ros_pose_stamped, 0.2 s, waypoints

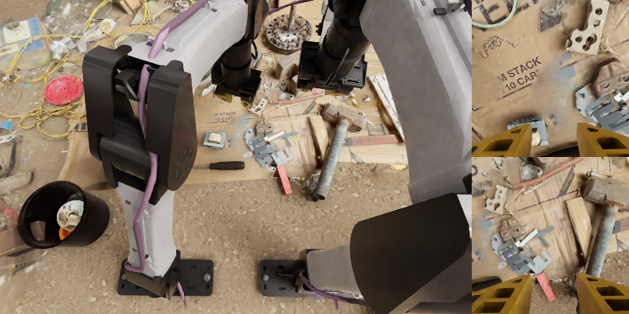R 337 -156 206, 24 -5 -97, -18 -98 0, 33. L 388 -2 101, 3 -1 -100, -32 -95 0, 32. Camera 38 -9 573, 39 2 -92, 1 -100 -2
right_pose: {position: {x: 0.3375, y: -0.1561, z: 0.2059}, orientation: {x: 0.988, y: -0.089, z: 0.124, w: 0.013}}
right_gripper: {position: 0.0330}
left_pose: {position: {x: 0.3878, y: -0.0018, z: 0.1009}, orientation: {x: 0.987, y: -0.162, z: 0.015, w: 0.004}}
left_gripper: {position: 0.0320}

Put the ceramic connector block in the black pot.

right_pose: {position: {x: 0.3375, y: -0.1561, z: 0.2059}, orientation: {x: 0.988, y: -0.090, z: 0.124, w: 0.013}}
left_pose: {position: {x: 0.4015, y: -0.0278, z: 0.0873}, orientation: {x: 0.978, y: -0.208, z: 0.002, w: 0.002}}
left_gripper: {position: 0.0317}
